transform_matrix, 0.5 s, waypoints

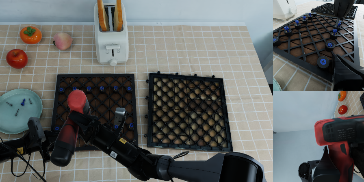R 248 123 229, 59 81 2, -6 6 -100, 50. L 270 205 28, 37 -80 -48, -91 -41 -2, 2. Camera -3 13 863, 47 -9 -88, -7 -100 7
right matrix: 0.809 -0.062 0.585 0.248 -0.582 0.065 0.811 0.123 -0.088 -0.996 0.017 0.229; gripper: 0.050
left matrix: 0.183 -0.912 0.367 0.270 -0.440 -0.410 -0.799 0.205 0.879 -0.015 -0.477 0.028; gripper: 0.002

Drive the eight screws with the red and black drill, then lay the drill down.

right matrix: 0.808 -0.142 0.572 0.246 -0.581 -0.024 0.814 0.122 -0.101 -0.990 -0.102 0.186; gripper: 0.007
left matrix: 0.211 -0.909 0.360 0.269 -0.472 -0.418 -0.776 0.209 0.856 -0.006 -0.517 0.016; gripper: 0.001
